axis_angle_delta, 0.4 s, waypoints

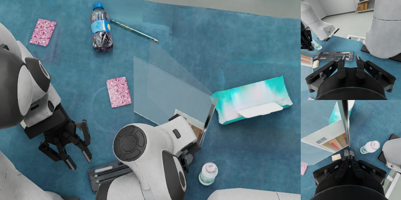R 179 -82 81, 20 -32 -93, -82 -57 3, 1. L 147 168 72, -60 -52 -61, -47 84 -25, 36. Camera -113 -34 1219, 35 3 -93, 8 -100 0

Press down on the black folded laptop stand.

right position: -0.3 0.8 -1.6; rotation: 0.69 0.69 0.20 2.1; gripper: 0.0
left position: 0.0 0.0 0.0; rotation: -0.69 -0.08 0.72 0.4; gripper: 3.6
